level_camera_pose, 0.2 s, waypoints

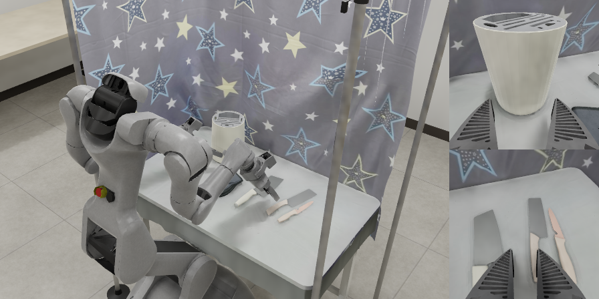R 193 1291 1563, 45 84 29, 56 -1 -83, 46. L -54 1268 1860, 64 62 45, 58 0 -82, 119. Camera 1345, 0 56 83, 100 0 0
R548823641545584529556499417046 L487817715564562545558500418119

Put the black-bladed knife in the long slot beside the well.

R553824640544585530557499418046 L487817715564562546558500418120
